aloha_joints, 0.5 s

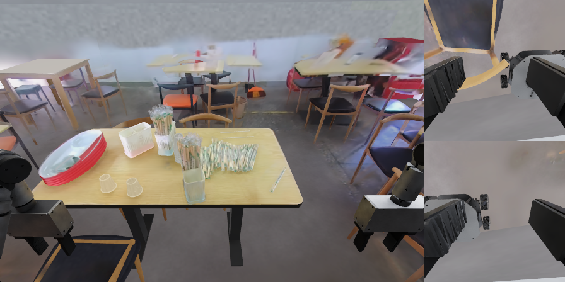R joints 125 -76 -53 -107 11 147 -8, 421 -451 105, -9 -1 -100, -2 -100 1, 72. L joints 48 91 -101 -112 -18 147 -25, 423 432 105, -8 -3 -100, -5 -100 3, 72. Base. Camera 121 -2 660, 83 0 -56, -1 -100 -1
[0.839, 1.588, -1.762, -1.956, -0.312, 2.564, -0.432, 1.00, 2.174, -1.320, -0.933, -1.863, 0.188, 2.561, -0.135, 1.00, 0.000, 0.000, 0.000]

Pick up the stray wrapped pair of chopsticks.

[0.839, 1.588, -1.763, -1.956, -0.312, 2.564, -0.432, 1.00, 2.174, -1.320, -0.934, -1.863, 0.188, 2.561, -0.135, 1.00, 0.025, 0.001, 0.000]
